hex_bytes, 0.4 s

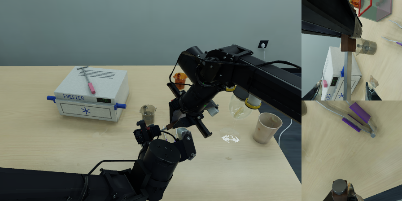R 66 435 406, -37 92 14, 49 32 -81, 12. L 9 436 368, 8 29 95, 29 91 -30, 48. Camera 605, 0 65 76, 100 0 0

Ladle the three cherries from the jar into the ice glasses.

7F98088097F78087FEFFF7FC7FB7FE7FE8037F6093
